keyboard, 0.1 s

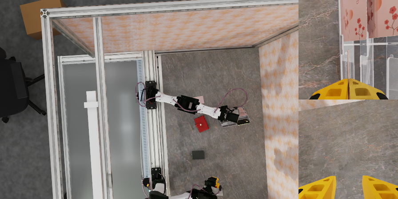R 480 1838 -547, 74 59 32, 21 24 -95, 31. L 565 1947 -98, 37 93 4, 19 -4 -98, 0. Camera 2000, 2 100 0, 100 -2 0

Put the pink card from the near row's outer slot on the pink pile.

L> d1 r7 l1 x1
